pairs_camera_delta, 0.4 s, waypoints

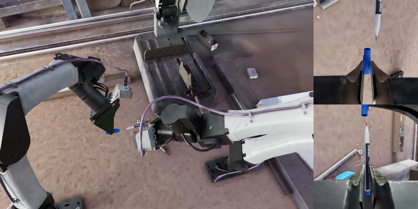R -33 69 673, -80 3 59, -19 -96 -21, 9. L -153 83 679, 58 67 47, 23 41 -88, 10. Camera 717, 0 -54 -84

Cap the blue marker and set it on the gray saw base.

R: position x=+0 y=+0 z=+0 grip=-9 | L: position x=+2 y=-3 z=-13 rotation rx=+1.0 ry=+0.5 rz=-0.3 grip=-10
